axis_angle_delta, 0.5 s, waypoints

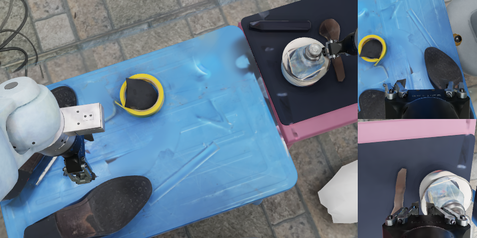R 432 -481 20, 34 8 -94, 22 96 16, 15. L 405 92 177, -6 -16 -99, -94 35 0, 70. Camera 123 54 1196, 26 -13 -96, -46 -89 0

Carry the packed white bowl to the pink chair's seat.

right position: -1.7 -1.1 5.3; rotation: -0.44 0.90 0.03 0.5; gripper: 1.5
left position: 0.0 0.0 0.0
